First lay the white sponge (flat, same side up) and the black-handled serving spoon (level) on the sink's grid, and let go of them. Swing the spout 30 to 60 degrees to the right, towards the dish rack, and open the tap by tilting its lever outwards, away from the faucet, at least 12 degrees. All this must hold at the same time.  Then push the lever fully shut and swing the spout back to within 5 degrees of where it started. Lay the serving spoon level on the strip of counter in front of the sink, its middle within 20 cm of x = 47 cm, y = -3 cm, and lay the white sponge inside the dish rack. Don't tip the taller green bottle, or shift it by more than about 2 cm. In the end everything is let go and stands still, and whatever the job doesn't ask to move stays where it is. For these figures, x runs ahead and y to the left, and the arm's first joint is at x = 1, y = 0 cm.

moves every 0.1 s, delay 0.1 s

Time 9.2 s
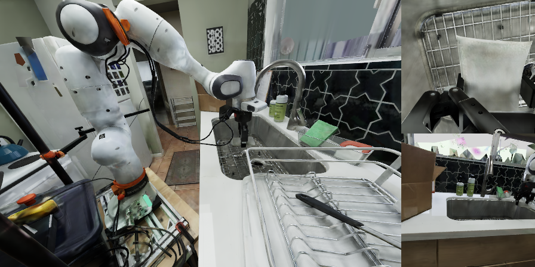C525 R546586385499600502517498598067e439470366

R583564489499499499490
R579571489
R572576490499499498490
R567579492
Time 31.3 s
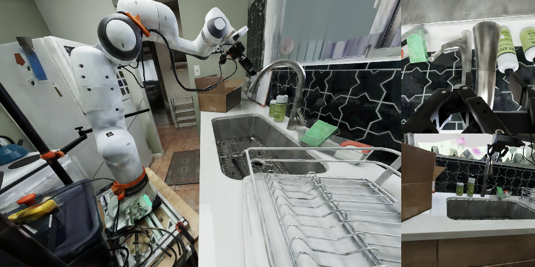C525 R572511443557582493512500599050e437470377

R501499501
R499498500
R498498499
R498499498
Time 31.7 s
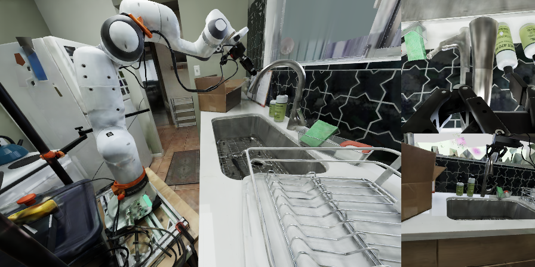C525 R573511444558581493513499599050e438471378

R498500498
R498501498
R497501498
R497501499
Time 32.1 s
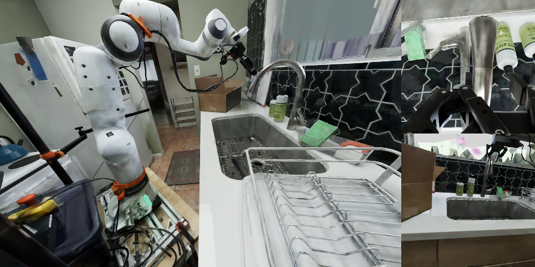C525 R573511444558581493513499599050e438471378

R497501499
R497501498
R498501498
R498501498
R498501498
R498501499
R498500499
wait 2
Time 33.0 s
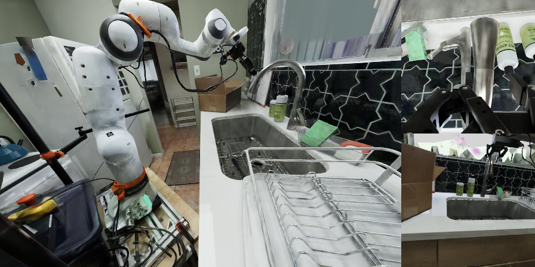C525 R573511443558581493513499599050e438471378

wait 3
R510509499
R521517497
R532525496
R541531496
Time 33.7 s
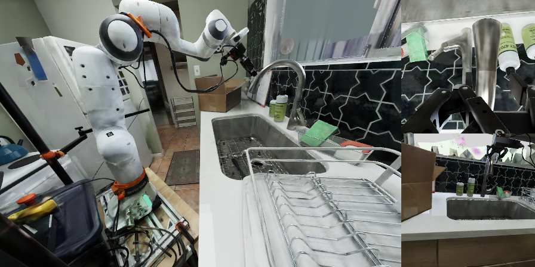C525 R575514442558581492514499599050e439471378

R540529498
R535524500500499501500
R527515499500498501500
R522508498501496501500
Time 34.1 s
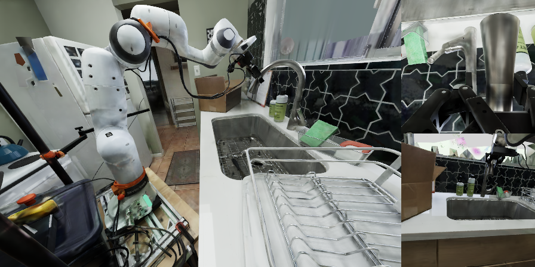C525 R583523439558581491515501599050e443473380

R514503489501492501500
R508500481501488501500
R504500469501484501500
R499501457501481502500
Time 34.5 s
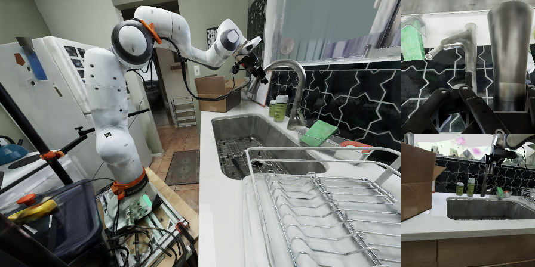C525 R586523436559581496507501600050e444473378

R497501448501479502500
R498500444501479501500
R501500446501479501500
R504501449501479500500
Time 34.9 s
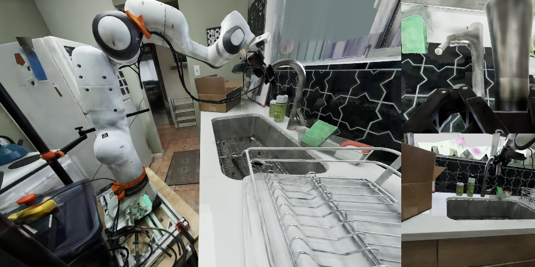C525 R587523421558581507487500599050e440470371

R506501460501482500500
R508501470500485500500
R507500481500489499500
R507500489501491499500
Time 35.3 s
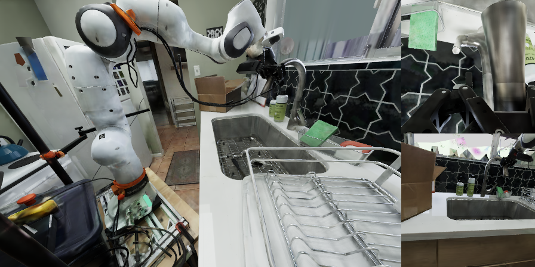C525 R588523410555582515474500597050e438469368

R505499493501494499500
R505499494501495499500
R505499495501497499500
R505499496
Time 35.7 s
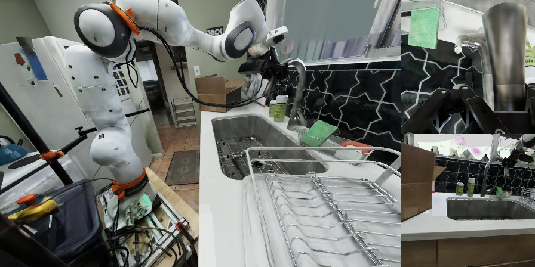C525 R589524409555582518469500595050e438469367

R505499497
R504499497
R504499497
R504499497
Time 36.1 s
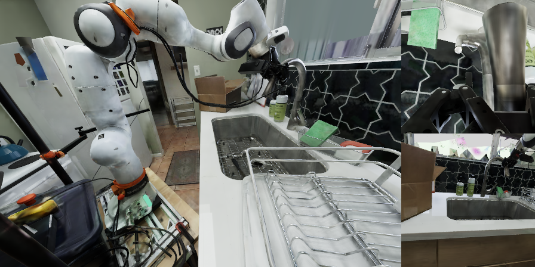C525 R589524408555582519468500595050e438469367

R504499499
R503499501
R502499502
R502500503
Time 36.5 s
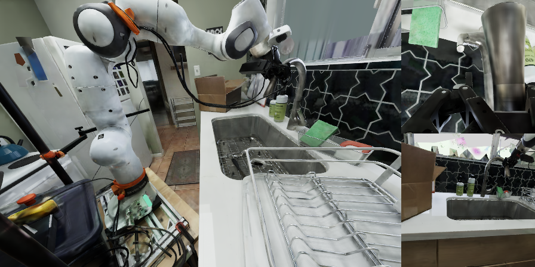C525 R590523407555581519468499595050e438469367

R501500503
R501500503
R501500502
R501500502
hold
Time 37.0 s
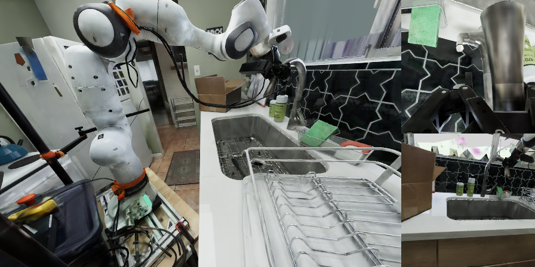C525 R590523408555581520467499594050e439469367

hold
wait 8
R489490497
R478480493
R464468489
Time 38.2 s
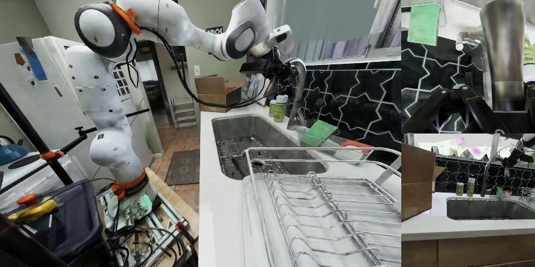C525 R590522408556581520467499594050e437468366

R450460485
R454470472502498503500
R463483460504497505500
R486506449507494506500
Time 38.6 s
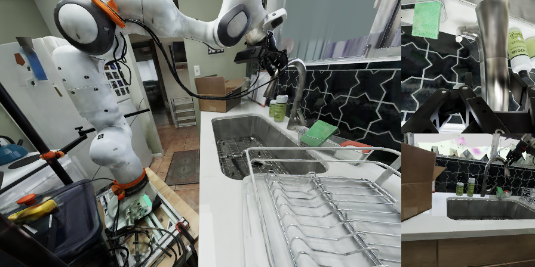C525 R582510403556580523466496594050e431466363

R507523444509492507500
R526541456511491508500
R541553472512490508500
R554561496513489507500
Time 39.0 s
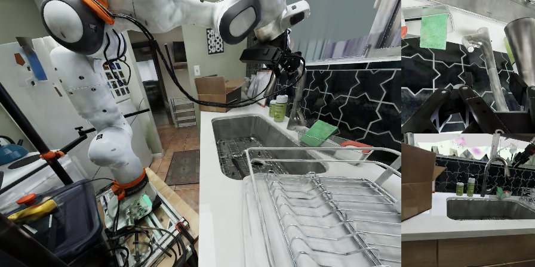C525 R585518388548580537461482590050e436468361

R562567513513488507500
R561563520512488506500
R557557521511489506500
R546541517509491504500
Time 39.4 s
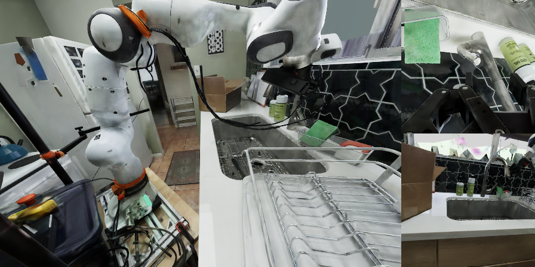C525 R601538392538576553454466582050e455477364

R535527513507493503500
R524514509504495502500
R515505507503496501500
R508501506502496501500
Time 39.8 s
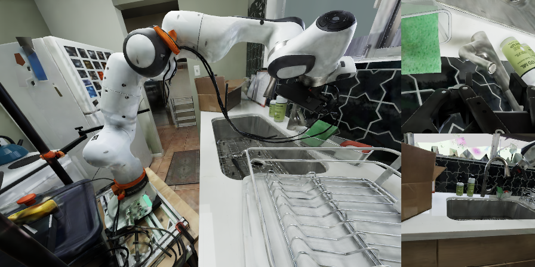C525 R610547394534573559452460578050e468486365

R504500505501497501500
R501499503501497501500
R499499502
R498500502
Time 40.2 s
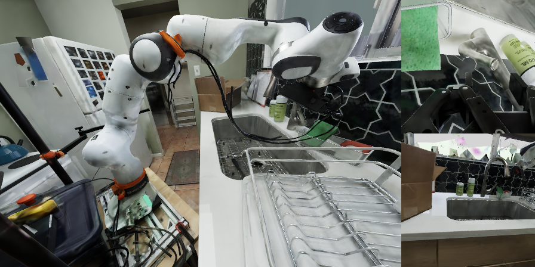C525 R612547395533573560451459577050e470489365

R497500502
R497500502
R497500501
hold
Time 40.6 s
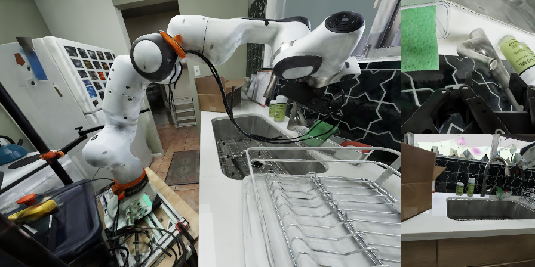C525 R611547396532573561450458576050e470489365

hold
hold
hold
hold
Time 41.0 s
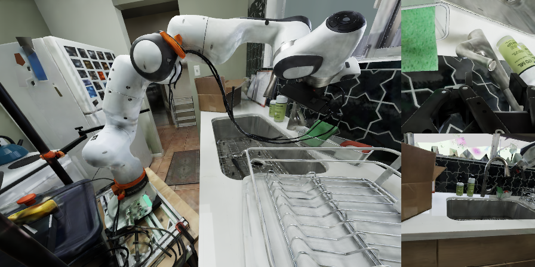C525 R611547396531573561449458575050e471490365

R504510509499501499500
R507520518498502499500
R510526524498502499500
R512529526497503498500
R512524521497503498500
R512518514498503498500
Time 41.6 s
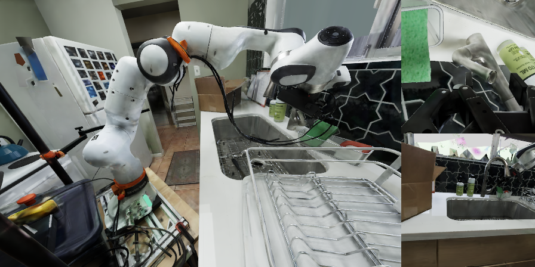C525 R613555403531574560449459576050e473492367

R513510501499503498490
R514506490499503498490
R515504483500503498491
R516503480500503498500
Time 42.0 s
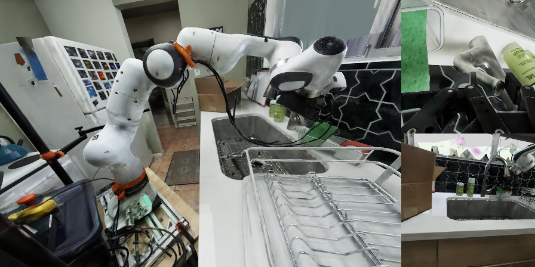C525 R615558403532574559450460577040e475494368

R514503482
R511504487
R508503492
R506502496
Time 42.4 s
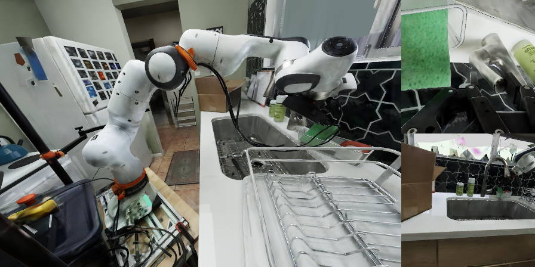C525 R618559397533574559451461578039e476496366

R504500499
R503500501
R502499501
R501499501
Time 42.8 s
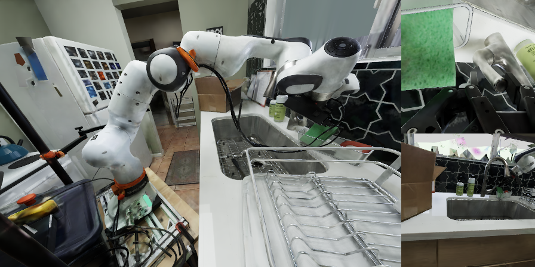C525 R619560397534574559451461578039e477497366

hold
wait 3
R496499505
R492497510
R489496515
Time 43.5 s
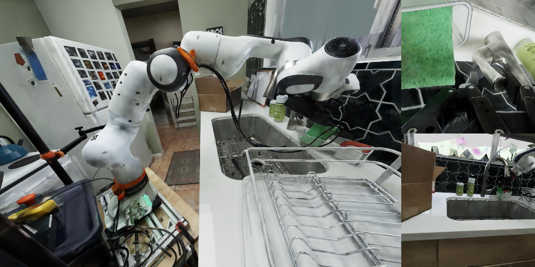C525 R619559397534573559450461577039e477497366

R486495518
R484493519
R483493518
R484494516
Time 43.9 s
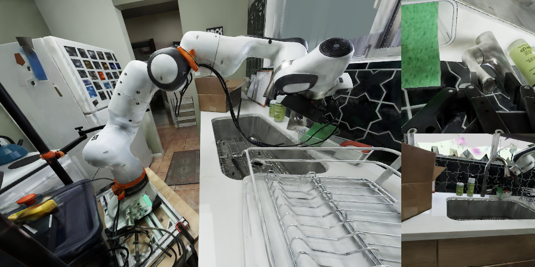C525 R617558403533573560449461576039e476496368

R484495516
R486496515499503501500
R487497514499503501500
R489498510499503501500
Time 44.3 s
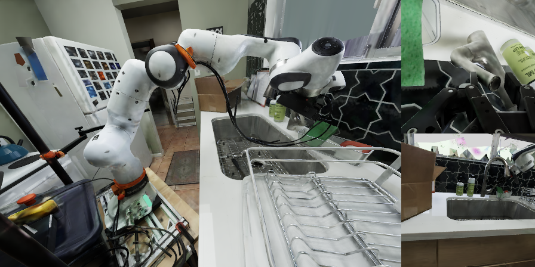C525 R616557407533573560448461576039e475494369

R489499507499503501500
R490500503499503502508
R491501500500503502508
R492501497500503502510
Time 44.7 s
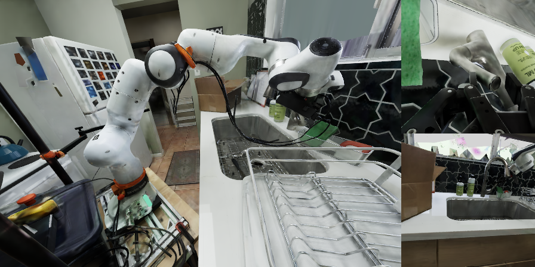C525 R616557407533573560448461576047e474494369

R493501494499503502500
R494500493499503501505
R494500493499503501500
R494500494
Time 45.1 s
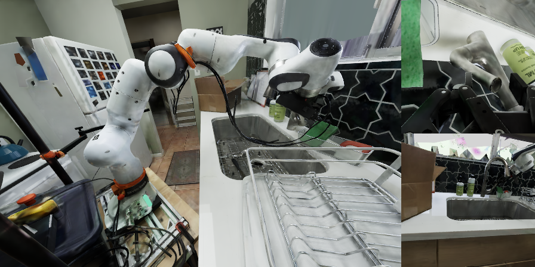C525 R616557406533573560449461576053e474494369

R493500495
R493500496
R493500497
R493500497
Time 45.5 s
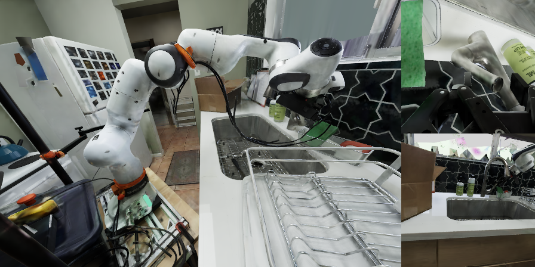C525 R616557406533573560449461576053e474494369

R494500497
R495499498
R496499500
R497500501
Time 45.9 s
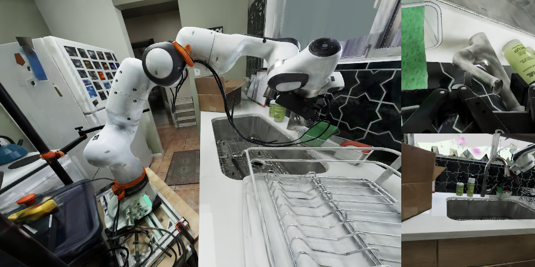C525 R614557405534573559450461577053e473492369

hold
hold
R501502499
R502501499
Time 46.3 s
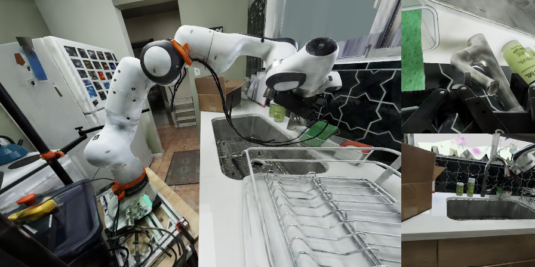C525 R613557405534574558451461578053e472492369

R502500499
R502500499
R502500500
R502500500
R502500500
R502500500
R502500500
R502500500
R502500500
R502500500
R502500500
R502500500
R502500500
R502501499
hold
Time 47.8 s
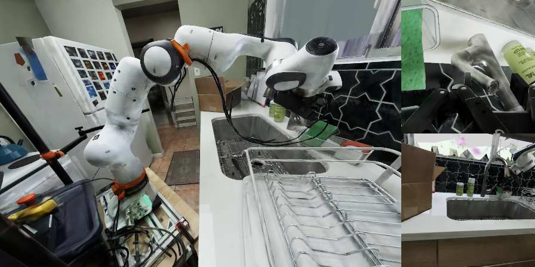C525 R614557405534574558451461578053e472492369

hold
hold
hold
hold
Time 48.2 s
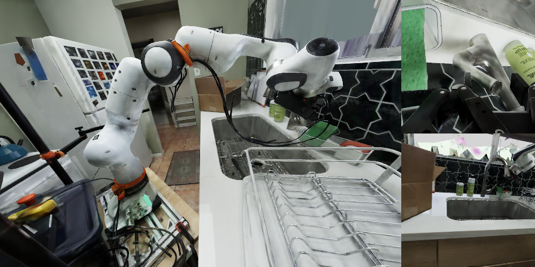C525 R614558405534574558451462578053e473492369

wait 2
R494487492
R489476483
R478456470
R467439461499500501500
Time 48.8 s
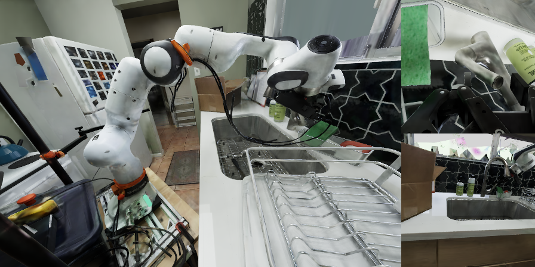C525 R614553402535574558451462578053e470490368

R451427461494504499511
R438423466490507497511
R426425476487509496518
R420428482485511495510
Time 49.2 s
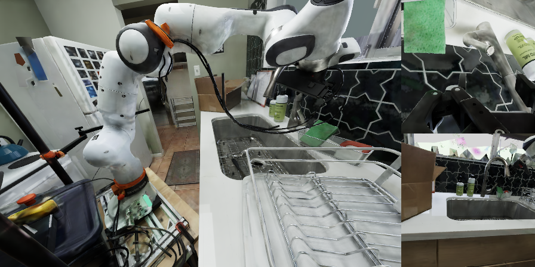C525 R606530389541578548454472584065e458479364

R421442498485512495513
R424455511486512495505
R434476530488510495500
R444491543489509495500
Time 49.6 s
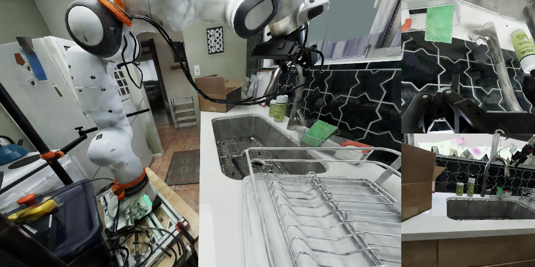C525 R588510391550582528465490593078e438468363

R465511547492507496500
R484524545494505497500
R504535533497503498500
R519540522
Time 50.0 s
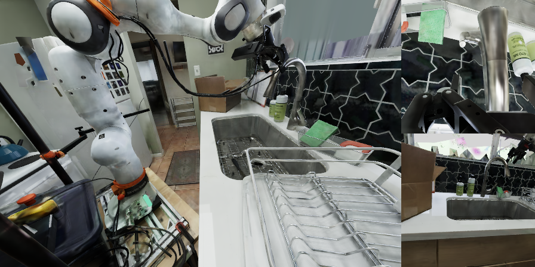C525 R581512406555582518470499595078e431466363

R523535512
R522529508
R515518511500503499486
R509510515501505499486
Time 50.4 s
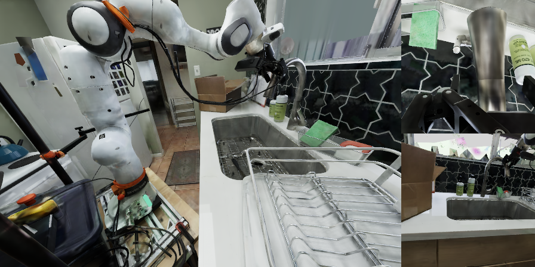C525 R587522410555582516471500596075e436468367

R500504525501509499475
R494501533501512500485
R492500544501516500486
R491502551501519501495
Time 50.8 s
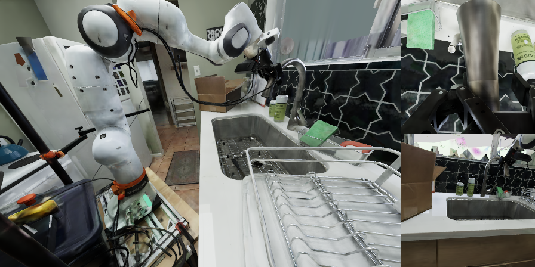C525 R587522417558581510483500598050e439469370

R495503555500520501500
R500503556500521501500
R505504547500519501500
R508504539500516501500
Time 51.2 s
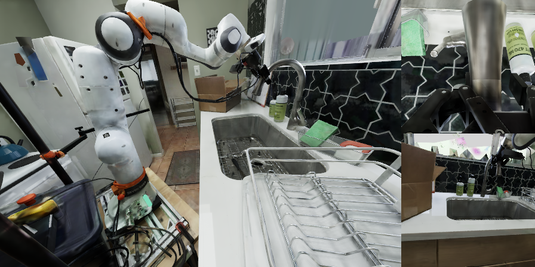C525 R585522434559581499503499600050e442472376

R509504527500512501500
R508503518499509501500
R506502511499506501500
R504502507499504501500
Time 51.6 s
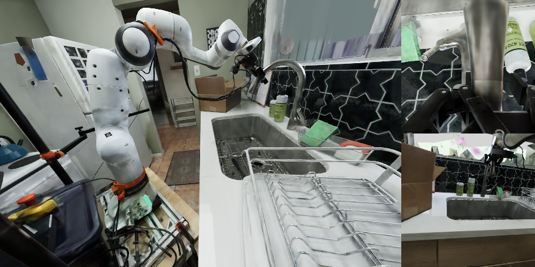C525 R587523441559581493513498599050e447475381

R501502504
R499502502
R498503502
R497503501
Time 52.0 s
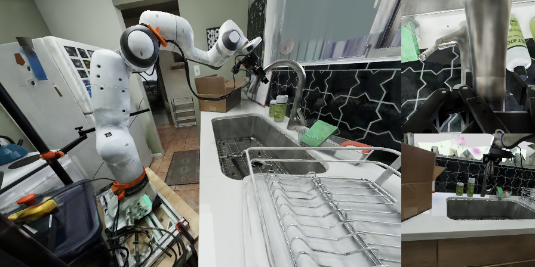C525 R588523442559580493515498599050e448477383

R497503501
R497503501
R498502500
hold
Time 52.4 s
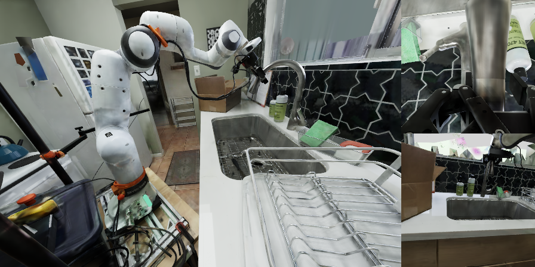C525 R588523442558581492516499599050e448477383

hold
hold
hold
R491493500500499501522
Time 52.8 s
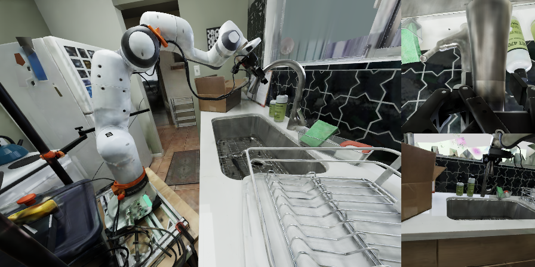C525 R588523442558581491516499599050e448477384

R483485501500499501522
R469474501500499501519
R457465499500500501510
R442468488502504503500
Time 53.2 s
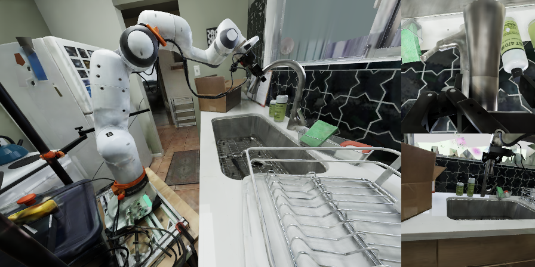C525 R583518444558581491515500599073e445475382

R431476478504509505500
R423499463507517508500
R418518453509522511500
R431547453510525513500
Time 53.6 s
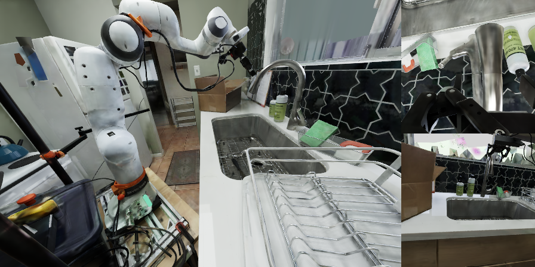C525 R566513437550585488529496595073e436470376

R444568457512525513500
R458585464513525513500
R469593467513525513500
R476593471514525512500
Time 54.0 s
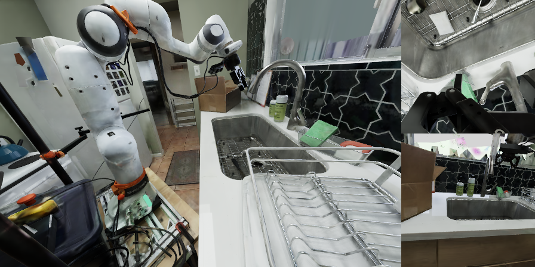C525 R554534425535592483554495584073e431467371

R480591473515525512500
R482589475515526511500
R484588476515526511500
R485588478514526510500
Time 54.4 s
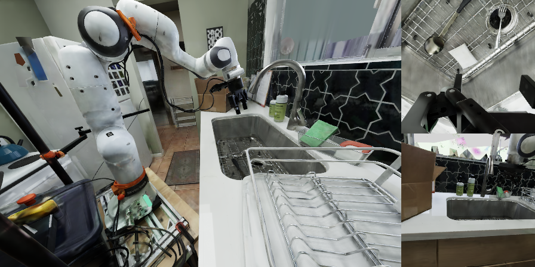C525 R549561416518597486574496567073e434468371

R486588478514527510500
R487588481514527510500
R489589482514527510500
R493589486510526506490
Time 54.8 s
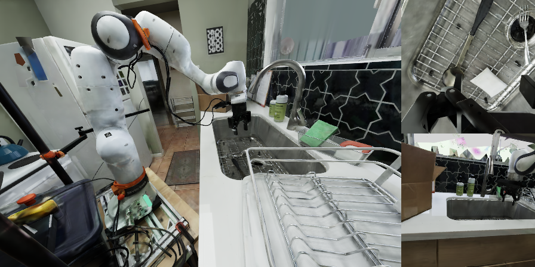C525 R545588409503600494589500546073e442472375

R497589489506525502490
R499580494503521500486
R500572498502519499494
R501553500503515498493
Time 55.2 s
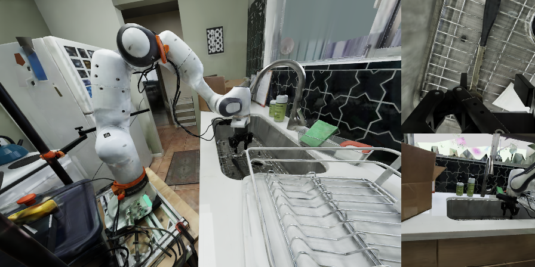C525 R544614405499600496596502527056e452478380

R501538502503512498500
R501522504503509498500
R501512505503508498500
R501506506504506498500
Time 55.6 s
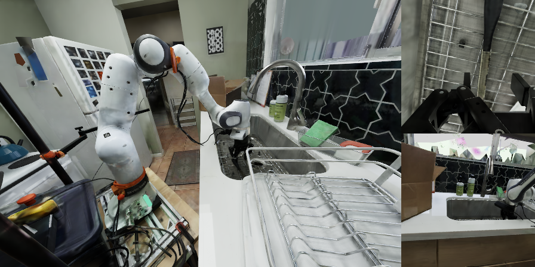C525 R544625404499600495598502520054e458483384

R501503506504505498500
R501501506504504498500
R501500506503504499500
R500500506503504499500
